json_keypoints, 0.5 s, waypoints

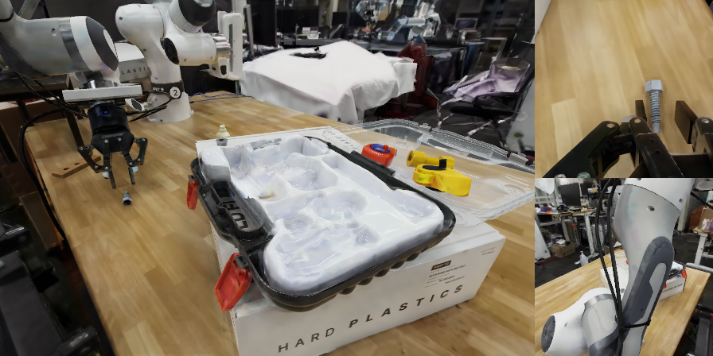R 384 190 36, -27 -60 -75, -92 38 2, 30. Camera 196 -368 330, 67 55 -50, 64 -77 0
{"arm": {"points": [416.4, 262.0, 126.7, 407.3, 180.4, 35.7, 361.1, 199.6, 36.8]}}

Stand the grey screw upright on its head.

{"arm": {"points": [408.2, 248.4, 110.5, 400.7, 167.8, 18.4, 354.4, 187.6, 18.6]}}
